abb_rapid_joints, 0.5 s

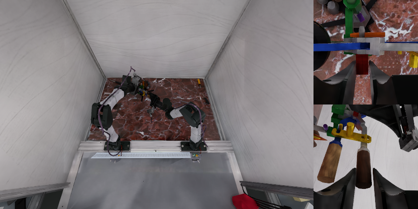R joints 40 111 46 63 -16 -111, 385 46 177, 55 84 -3, -28 21 94, 25. L joints -14 99 77 -23 13 14, 441 175 151, 62 -37 -69, -53 -85 -3, 16. Camera -178 4 964, 51 -1 -86, 0 -100 1
T_ROB_R: MoveAbsJ [40.3,111.1,46.0,63.3,-16.1,-110.5], vmax, fine, tool0;
T_ROB_R: g_MoveTo 24.8;
T_ROB_L: MoveAbsJ [-13.9,99.5,77.2,-22.9,12.5,14.2], vmax, fine, tool0;
T_ROB_L: g_MoveTo 16.1;

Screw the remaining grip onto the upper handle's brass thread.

T_ROB_R: MoveAbsJ [40.5,109.2,47.0,60.4,-16.1,-90.2], vmax, fine, tool0;
T_ROB_R: g_MoveTo 0.0;
T_ROB_L: MoveAbsJ [-14.0,99.5,77.2,-22.9,12.4,14.2], vmax, fine, tool0;
T_ROB_L: g_MoveTo 0.0;
